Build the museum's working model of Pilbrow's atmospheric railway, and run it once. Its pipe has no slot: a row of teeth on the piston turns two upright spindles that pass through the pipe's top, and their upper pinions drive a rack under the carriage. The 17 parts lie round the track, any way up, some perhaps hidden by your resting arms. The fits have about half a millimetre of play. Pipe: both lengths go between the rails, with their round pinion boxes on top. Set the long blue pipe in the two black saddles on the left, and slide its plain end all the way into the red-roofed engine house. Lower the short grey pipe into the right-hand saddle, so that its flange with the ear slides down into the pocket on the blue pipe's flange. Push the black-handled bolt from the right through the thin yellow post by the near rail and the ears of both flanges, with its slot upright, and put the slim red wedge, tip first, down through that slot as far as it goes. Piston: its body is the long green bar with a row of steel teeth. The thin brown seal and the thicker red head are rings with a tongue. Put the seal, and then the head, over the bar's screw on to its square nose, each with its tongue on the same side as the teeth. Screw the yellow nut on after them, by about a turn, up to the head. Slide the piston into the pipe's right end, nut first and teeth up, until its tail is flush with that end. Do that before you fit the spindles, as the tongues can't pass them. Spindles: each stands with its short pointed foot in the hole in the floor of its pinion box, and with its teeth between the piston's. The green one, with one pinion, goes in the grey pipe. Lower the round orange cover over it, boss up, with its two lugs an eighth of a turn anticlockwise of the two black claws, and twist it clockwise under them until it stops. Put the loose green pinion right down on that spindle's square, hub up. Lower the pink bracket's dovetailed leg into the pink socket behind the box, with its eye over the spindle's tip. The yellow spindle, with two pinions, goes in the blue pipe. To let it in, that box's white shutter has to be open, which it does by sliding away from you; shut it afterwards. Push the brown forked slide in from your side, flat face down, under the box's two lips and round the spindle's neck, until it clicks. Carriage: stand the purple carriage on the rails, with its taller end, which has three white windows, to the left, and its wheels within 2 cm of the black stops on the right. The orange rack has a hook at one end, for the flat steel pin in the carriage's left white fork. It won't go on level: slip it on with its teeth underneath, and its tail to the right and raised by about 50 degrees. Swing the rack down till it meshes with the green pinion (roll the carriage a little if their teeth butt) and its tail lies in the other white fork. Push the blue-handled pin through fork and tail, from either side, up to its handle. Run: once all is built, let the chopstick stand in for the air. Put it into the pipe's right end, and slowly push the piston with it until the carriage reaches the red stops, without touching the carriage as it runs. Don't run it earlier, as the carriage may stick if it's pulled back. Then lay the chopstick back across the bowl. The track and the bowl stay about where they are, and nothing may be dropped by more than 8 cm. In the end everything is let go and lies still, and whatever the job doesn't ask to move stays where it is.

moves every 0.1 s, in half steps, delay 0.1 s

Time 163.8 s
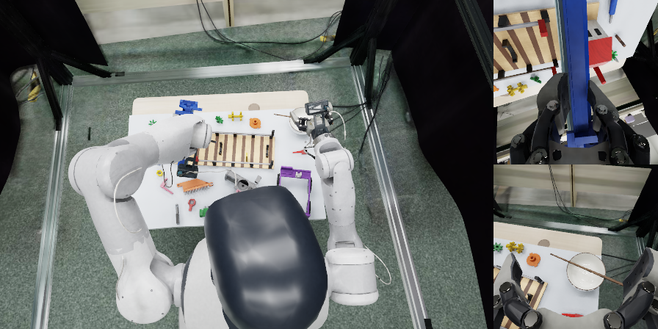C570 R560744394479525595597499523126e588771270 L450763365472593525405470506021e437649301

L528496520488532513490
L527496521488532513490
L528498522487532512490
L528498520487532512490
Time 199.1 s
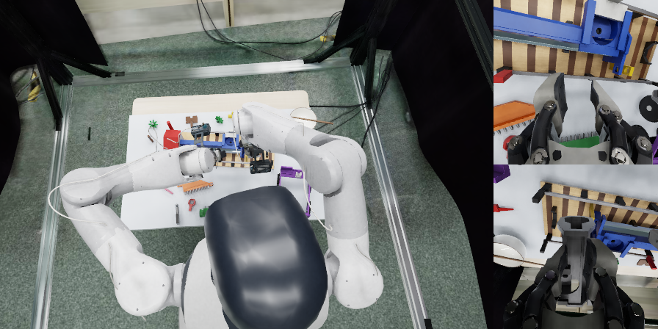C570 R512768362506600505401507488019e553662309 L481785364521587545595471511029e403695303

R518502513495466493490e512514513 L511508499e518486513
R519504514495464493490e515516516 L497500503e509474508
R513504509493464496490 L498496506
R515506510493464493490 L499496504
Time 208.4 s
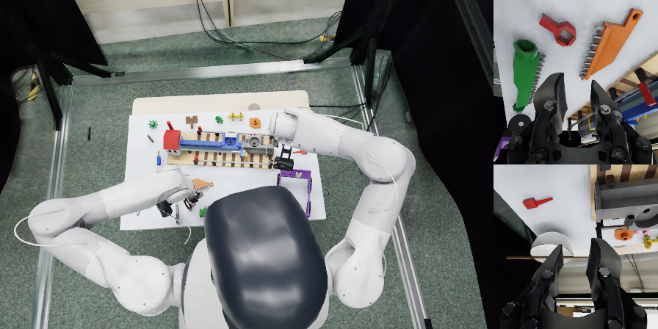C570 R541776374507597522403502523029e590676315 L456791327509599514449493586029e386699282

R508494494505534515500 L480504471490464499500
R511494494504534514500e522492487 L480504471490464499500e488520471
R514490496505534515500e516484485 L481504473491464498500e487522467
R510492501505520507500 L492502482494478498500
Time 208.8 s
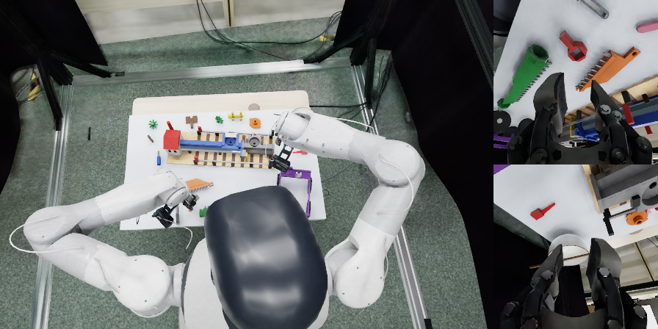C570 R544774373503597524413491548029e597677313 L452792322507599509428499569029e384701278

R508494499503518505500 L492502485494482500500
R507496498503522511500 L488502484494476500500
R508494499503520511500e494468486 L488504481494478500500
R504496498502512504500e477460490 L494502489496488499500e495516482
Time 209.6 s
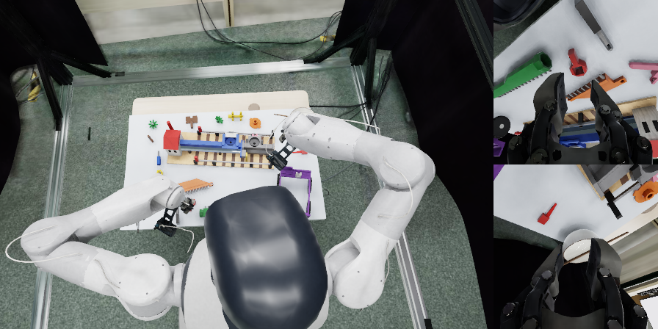C570 R546773373499596528429480567029e597670310 L448793316506600504412503547029e382704272

R508494499502512504500 L494502489497488500500
R503496500 L497502495499494501500e499514489
Le499514492
hold
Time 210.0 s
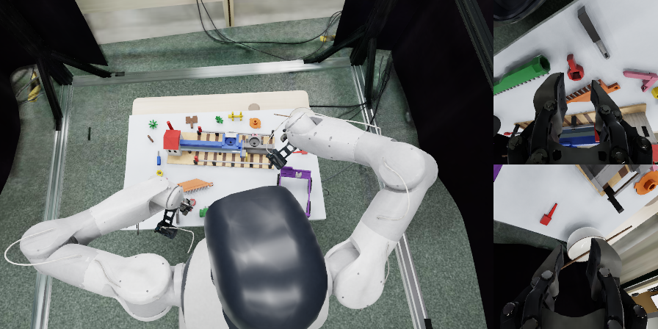C570 R547772373499596529434478572029e596668309 L447793315505600503409503541029e381705270

hold
hold
R506496500502516507500 L491502489497484500500
R511494499504530514500 L482504478493468499500
R514492499504534517500 L481506473492462501500
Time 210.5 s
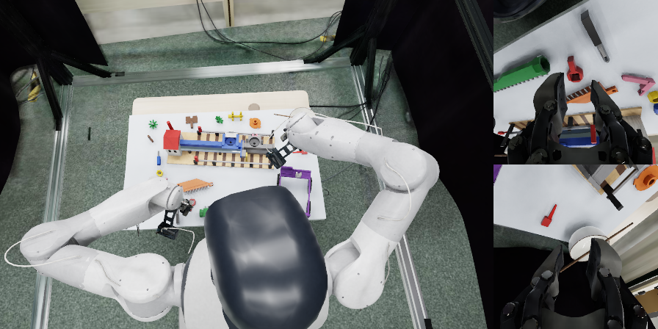C570 R548772373497595530441475577029e597668308 L446793313505600502406504533029e381706269

R514492496504534517500 L480506474492462503500e494514473
R515492498502534515500 L481508473492464503500e496520472
R514492496501532517500 L481510473493462502500
R514492499503534518500 L483514474493464502500
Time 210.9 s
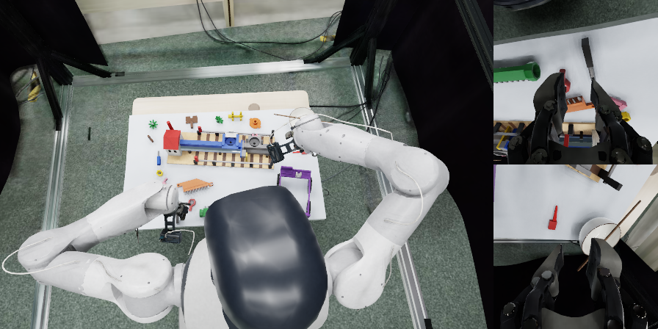C570 R551770372494594533466467588029e602668305 L442795308503600497400504505029e380708264

R514492499503534518500 L483516474493466505500
R514494496500532518500 L490530481495480503500
R514492496500532518500 L498542490
R513492498500534518500e537522482 L498528496e505528486
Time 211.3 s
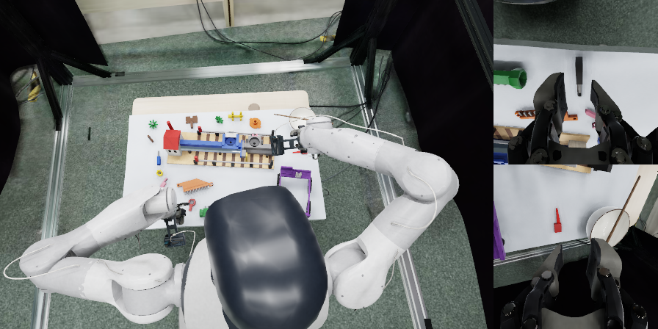C570 R554768372489593536493463593029e608669302 L439799304502600494401501486029e380712260

R513492498500534518500e539524484 L498510496e503524481
R508494497500532521500
R511494497500532521500
R513492498498532520500
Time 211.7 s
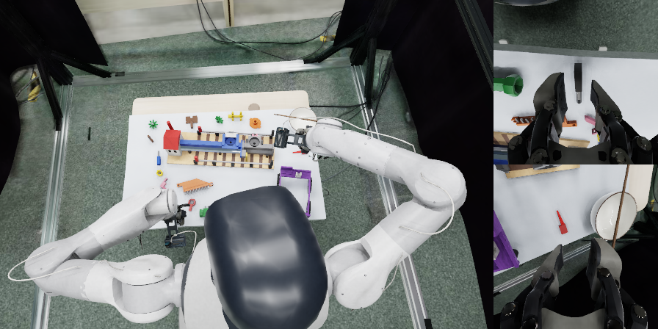C570 R556767372486591539522465591029e615673298 L439802304502600494401501486029e381716258

R511490499498532520500 Le503516484
R511490499500532521500 Le505520483
R513490498500532521500
R511492497498532520500
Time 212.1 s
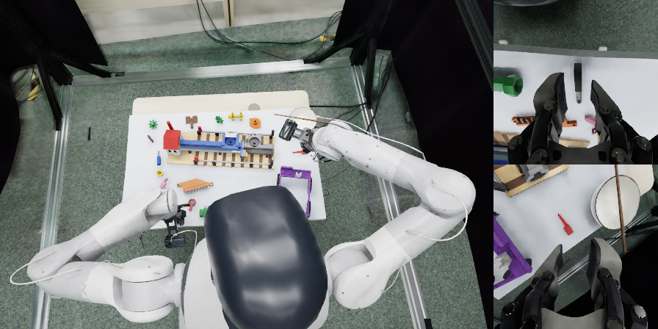C570 R559765371482589542548471583029e621676294 L439802304502600494401501486029e381718256

R510490498497532521500
R510490498497530521500e531534477 Le503514487
R513490501497530521500e530538476 Le505516486
R510494498497532524500
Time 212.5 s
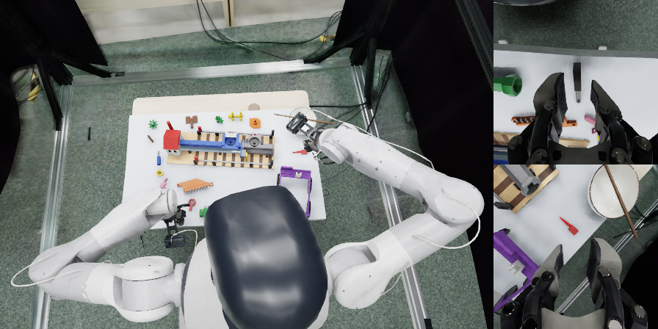C570 R562764371479587545570481569029e627681289 L439802304502600494401501487029e382719255

R511492497497532524500
R511492497496530523500
R511492499496530523500
R510490501496530523500
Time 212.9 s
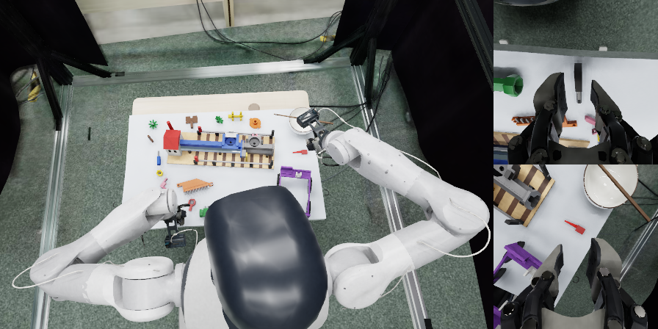C570 R565762370475585547586497551029e631687284 L439802304502600494401501486029e382720255

R511492499496530523500
R511492499496528526500 Le502508491
R513492498496528526500 Le504510490
R514492499494530524500
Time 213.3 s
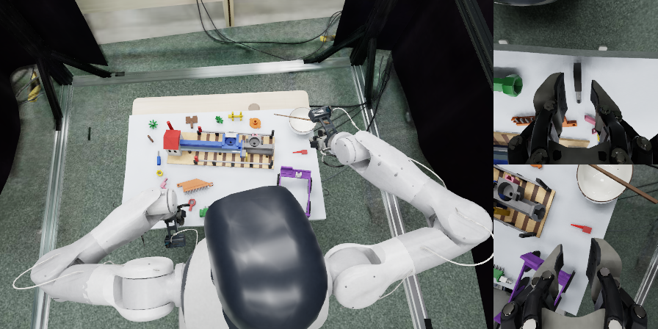C570 R567761370471582550594514531029e635692279 L439802304502600494401501486029e382721254

R511492499493528523500
R507494501497516513500
R507494501498516514500
R508494499494524522500e509528478
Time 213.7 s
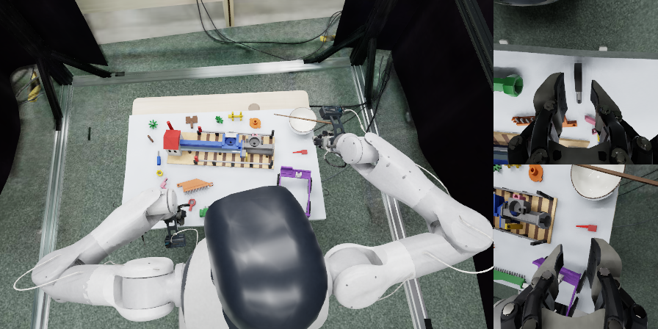C570 R569759369469579552595528514029e637696275 L439802304502600494401501486029e382722254

R508496499495518514500
R503498500500506506500
hold
hold
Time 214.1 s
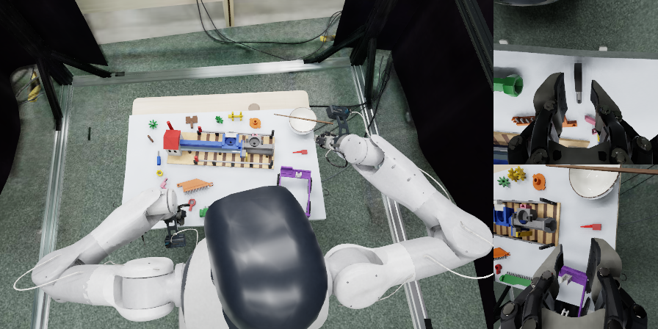C570 R570759369467578553593536504029e638699273 L439802304502600494401501486029e382722254

hold
hold
L500506500499498499500
L501512499
L500508500
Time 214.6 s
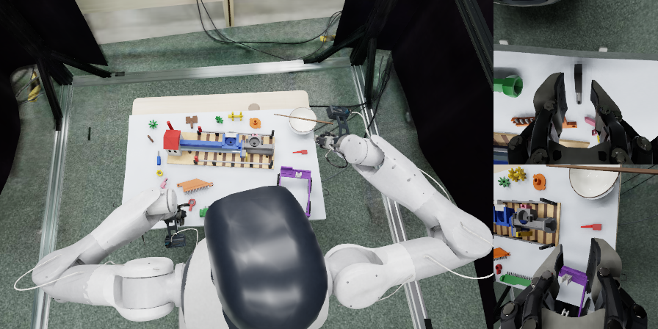C570 R570759369467578554593537504029e638700273 L439802304503600493401502486029e382722254

L501508499
L501512499
L500512497
L499512499
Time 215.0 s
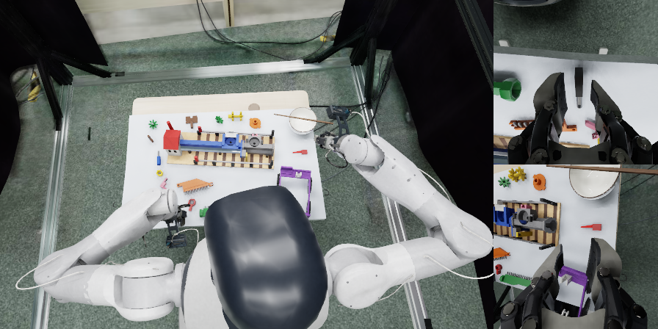C570 R570759369467578554593537504029e638700273 L439804303503600493401502485029e383723253

L499514499
L501512499
L501510499
L501510499
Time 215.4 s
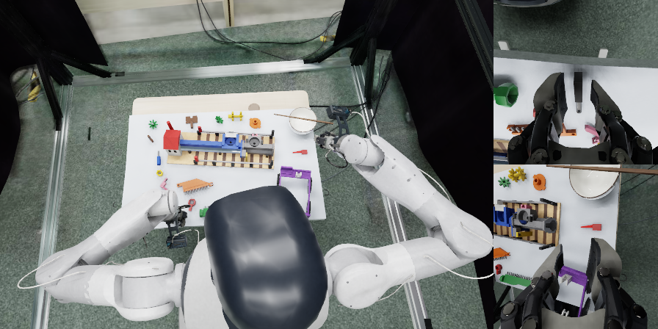C570 R570759369467578554593537504029e638700273 L439807303503600493401502485029e383724253

L499506499
hold
hold
hold
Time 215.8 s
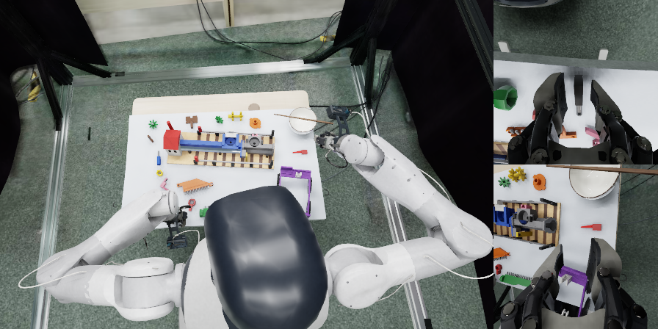C570 R570759369467578554593537504029e638700273 L439808303503600493401502485029e384725253

L500500500499498501472
L500500500497498500472
L501500501500500500484
L500500503501500499491
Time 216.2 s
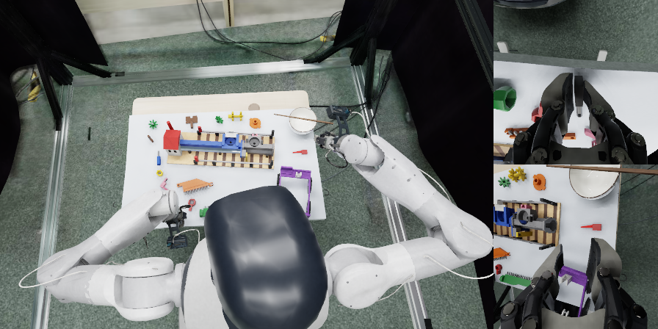C570 R570759369467578554593537504029e638700273 L439808303503600492401501485010e384725253

L501500501501500499491
L500500500500500500491
hold
hold
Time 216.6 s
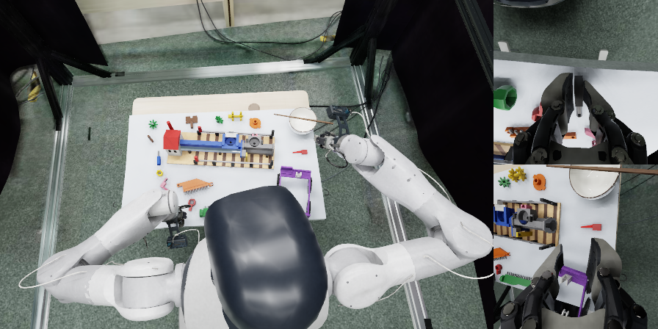C570 R570759369467578554593537504029e638700273 L439808303503600492401502485010e384725253

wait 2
L503476503
L506452502500502500491
L515456513503520500491
L520472520504534498491
L524484518503538497491
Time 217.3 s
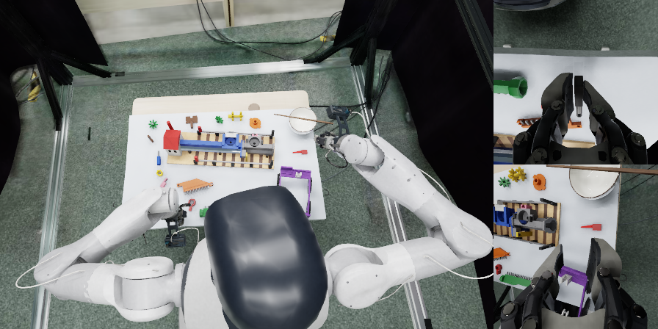C570 R570759369467578554593537504029e638700273 L441801304502600492400502494010e383723256

L524488518503538497491
L527490518501538496491
L525490520501538496491e505492539
L525492520503536497491e504486544
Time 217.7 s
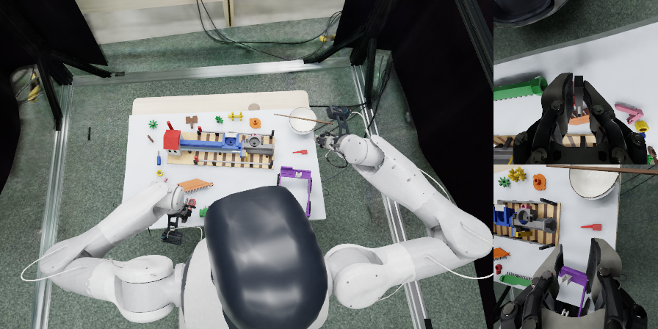C570 R570759369467578554593537504029e638700273 L446799307503600492403504522010e385724261

L521492521503538500491
L525492520501538499491
L525494520503538497491
L525494520503538497491e508486539
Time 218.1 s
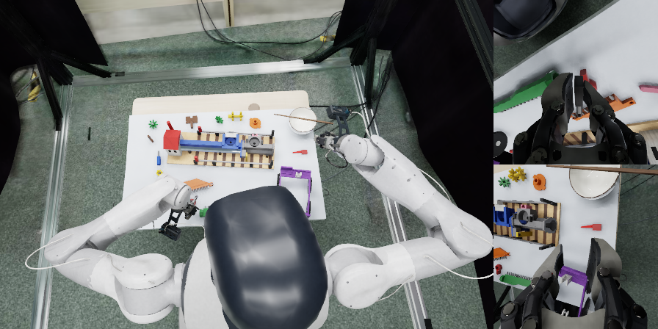C570 R570759369467578554593537504029e638700273 L451798311502600492413505548010e386723269

L525494517501538499491e510480543
L524494521503538500491
L525494520503538497491
L525494520503538497491
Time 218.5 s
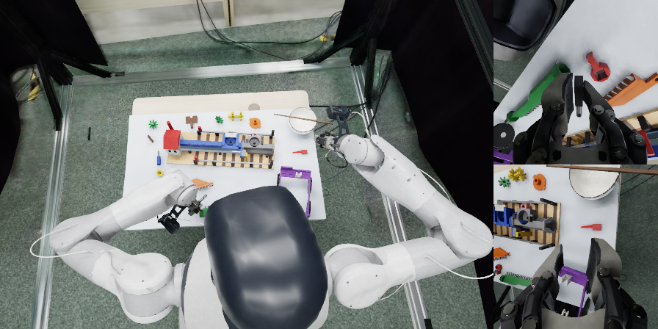C570 R570759369467578554593537504029e638700273 L456797314501600493430506571010e389722276

L522496520501536499491e514482539
L525496520501536499491e514474545
L521494521503538500491
L525494520501538499491
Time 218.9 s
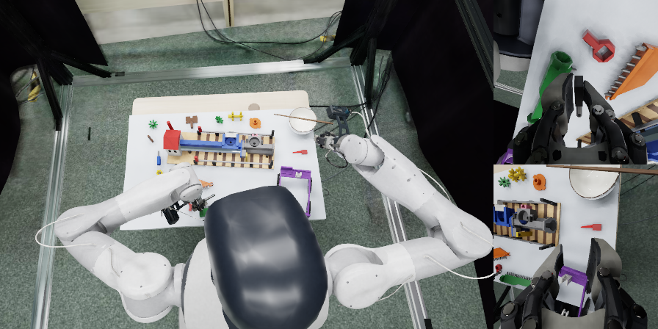C570 R570759369467578554593537504029e638700273 L461796318501600494452506587010e392720283

L525496520501538499491
L525496520503538497491e518476537
L524494518503538497491e516468539
L521494519501538499491
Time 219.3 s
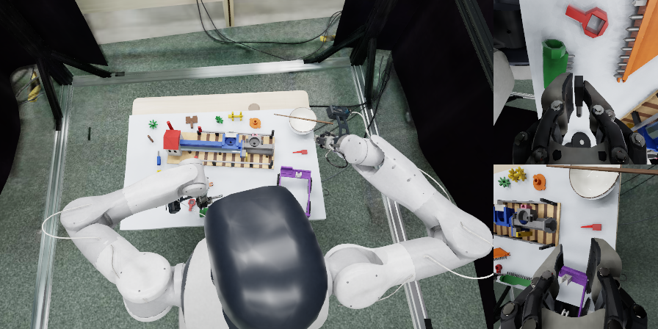C570 R570759369467578554593537504029e638700273 L466795321501600494479506598010e396718289

L525496520501538499491
L525496520501538499491
L525494520501536499491e523468537
L527494518501536499491e525462538
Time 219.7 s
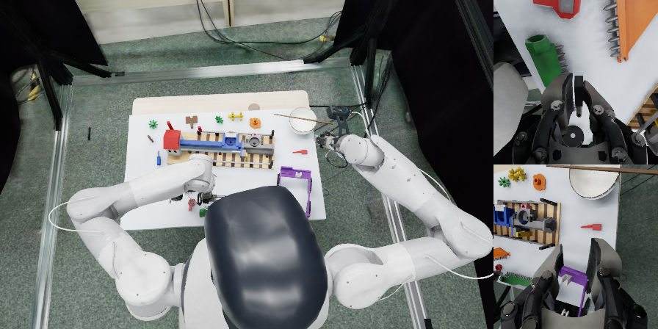C570 R570759369467578554593537504029e638700273 L471795325501600494507506600010e400715295

L521494521503538500491
L522496520501538499491
L525496517501538499491
L527494518501538499491e529468531
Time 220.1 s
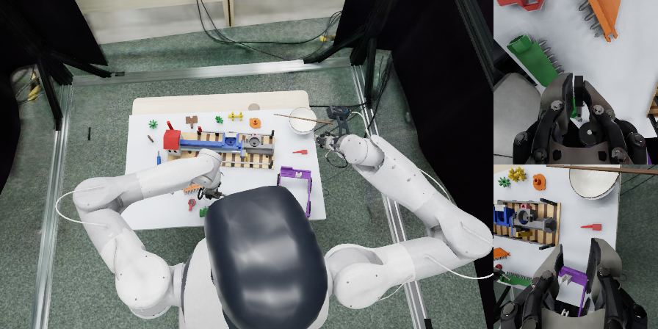C570 R570759369467578554593537504029e638700273 L476794328500600495534504594010e405711301

L527494518501536499491e529464531
L518494522501534501491
L516496515500528500491
L516496512501522499491
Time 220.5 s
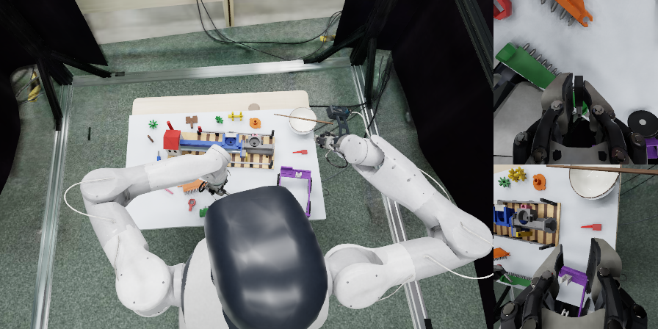C570 R570759369467578554593537504029e638700273 L480793332500600496558504582010e410706306

L512496505500512497491e514472515
L509498505500512500491e518454519
L506498511501516501491
L509496511501520501491
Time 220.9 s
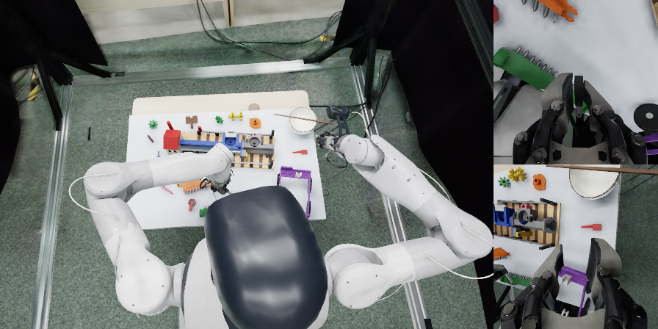C570 R570759369467578554593537504029e638700273 L483793333501600496567503575010e413701309

L508496509501518501491e532444518
L503496508501512501491
L498498506
Le506488502
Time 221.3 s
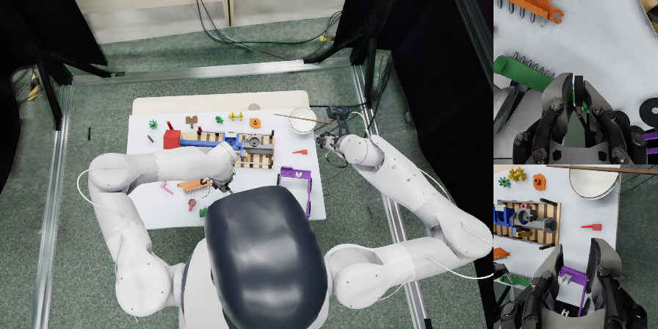C570 R570759369467578554593537504029e638700273 L485792334500600497574502567010e418694312

Le506488502
hold
hold
hold
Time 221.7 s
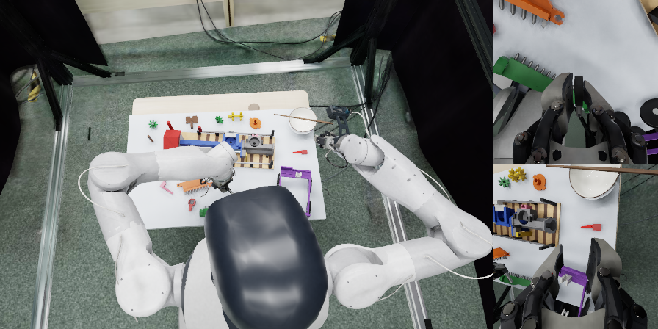C570 R570759369467578554593537504029e638700273 L484792334500600496574503567010e419692313

L513498506499516499491
L523496513500532497491
L521494519501536501491
L518496519501536501491e552458514
L520496520501538501491
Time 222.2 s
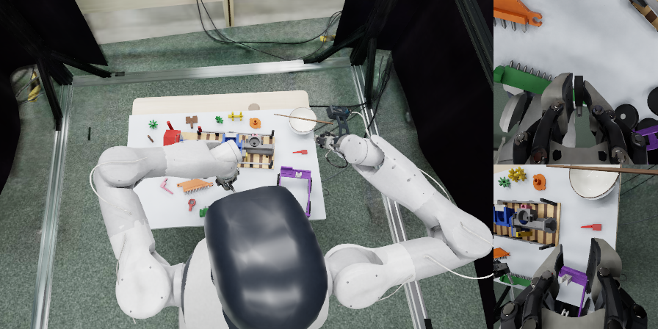C570 R570759369467578554593537504029e638700273 L489792337501600496587501549010e426687315

L518496522501538501491
L521496519500536500491
L524496518500536500491e561458503
L522496520503536500491e568452502
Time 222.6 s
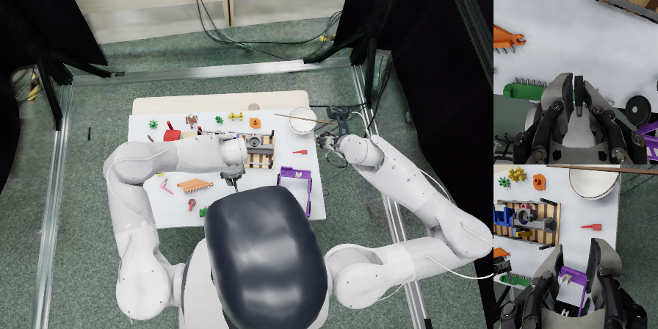C570 R570759369467578554593537504029e638700273 L493791340500600496597501525010e433683316

L516494525504536501491
L515494522501536501491
L521496521501536501491
L521496521501536501491
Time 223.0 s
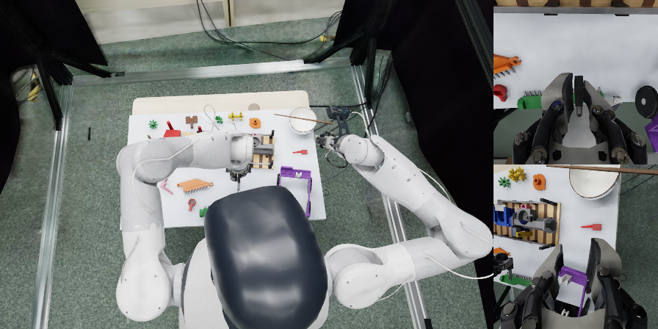C570 R570759369467578554593537504029e638700273 L499790344500600497600500494010e446676316

L522496520503536500491
L522496520501536499491
L522496520500538500491
L523496523501538501491
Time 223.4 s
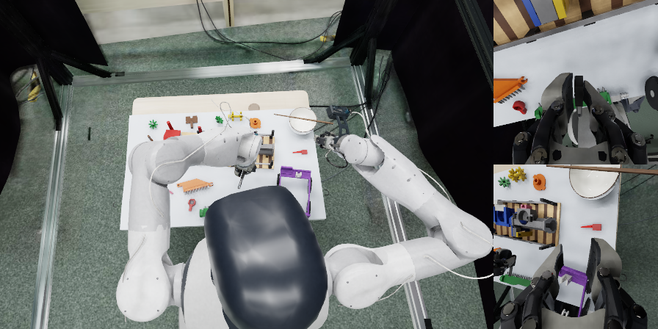C570 R570759369467578554593537504029e638700273 L504789347500600497594499467010e454675316

L524496521503536500491
L524496518501536499491e516514500
L524494518500536500491e513518503
L529498515499536499491
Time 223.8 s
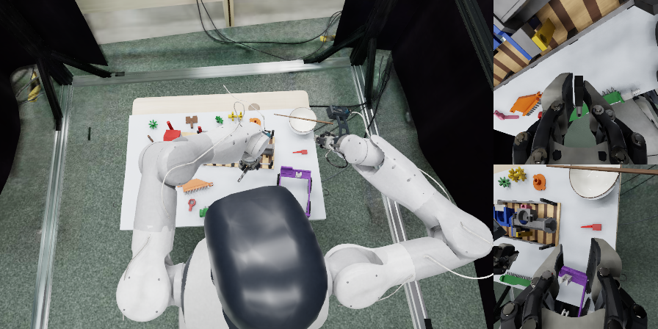C570 R570759369467578554593537504029e638700273 L508788351499600499581500441010e459676316

L529498515500536497491
L525498517501536499491
L524500518500536500491
L525500517500536500491e510532504
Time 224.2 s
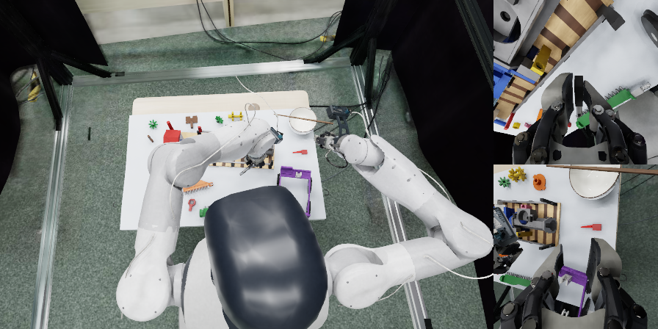C570 R570759369467578554593537504029e638700273 L514787355499600499561500421010e463679316

L525500517500536500491e506534505
L532500512498534496491
L531502514500536497491
L528502517499536499491
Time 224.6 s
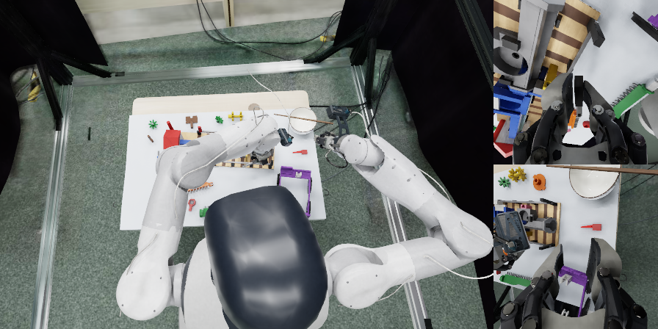C570 R570759369467578554593537504029e638700273 L518787358499600500537500407010e467685316

L525502517500536500491e517538499
L524504518501536499491e514542499
L532506512498534496491
L528514514499530499491
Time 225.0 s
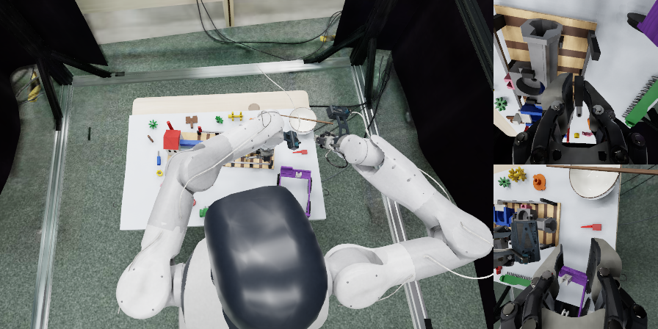C570 R570759369467578554593537504029e638700273 L523787362499600500509500400010e471691315

L522518514499524499491
L513518512499514499491
L505516507e501532499
L499518501e490526502
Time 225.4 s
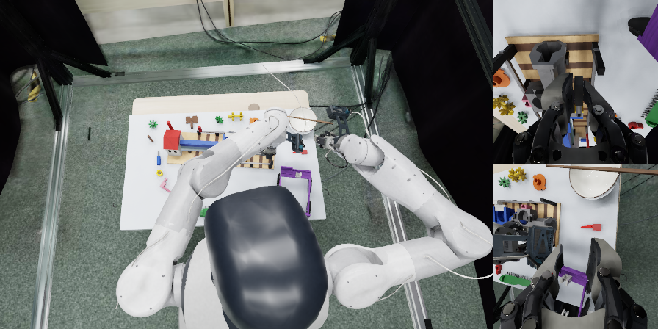C570 R570759369467578554593537504029e638700273 L527789365499600500494500400010e477697313

L504518493
L500516497
L497516500
L497516497
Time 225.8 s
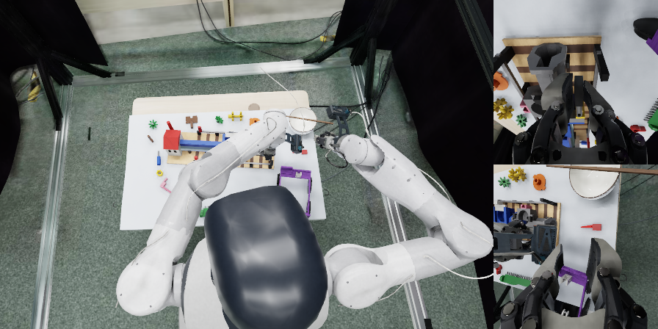C570 R570759369467578554593537504029e638700273 L526793365499600500494500400010e476701313

L498512496
L500506497
hold
hold
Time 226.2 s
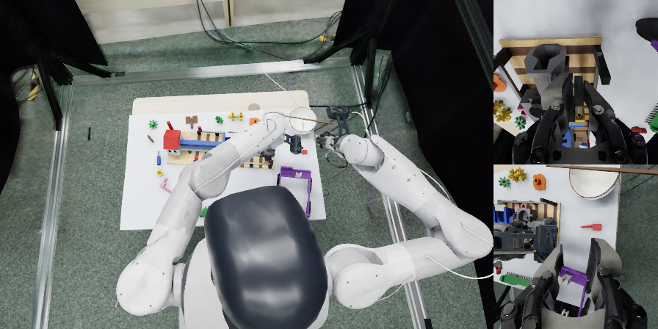C570 R570759369467578554593537504029e638700273 L526794365499600500494500400010e476702313

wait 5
L497500500
L493500502500498503491
L489500503
L487500502
L489500501
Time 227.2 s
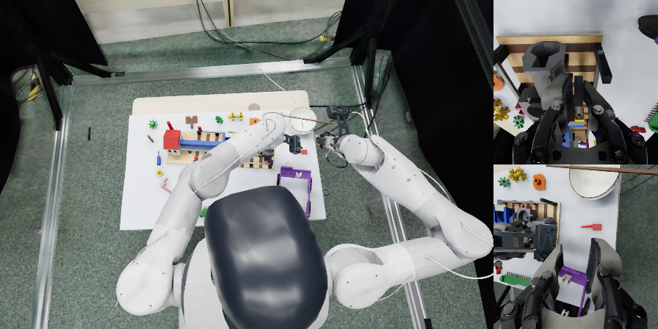C570 R570759369467578554593537504029e638700273 L525795365498600499495499400010e475702313

L487498502e476502508
L485498502e472502510
L500500500
L500500500
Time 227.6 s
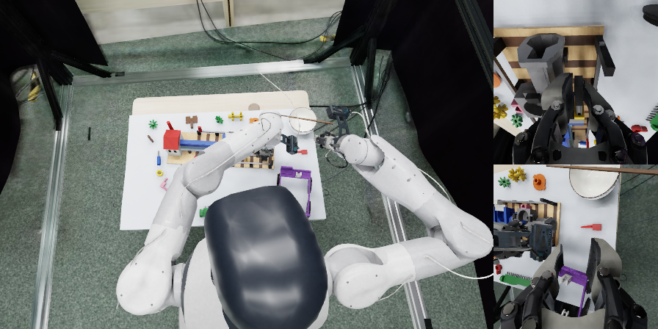C570 R570759369467578554593537504029e638700273 L522795365498600500495499400010e472702314

hold
L497498500
L500498500
L497498500
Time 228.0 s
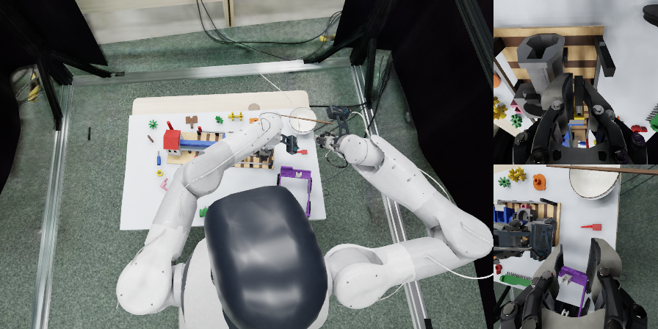C570 R570759369467578554593537504029e638700273 L522795365498600499495499400010e472703314

L496498502
L492498501
L487498502
L489498501
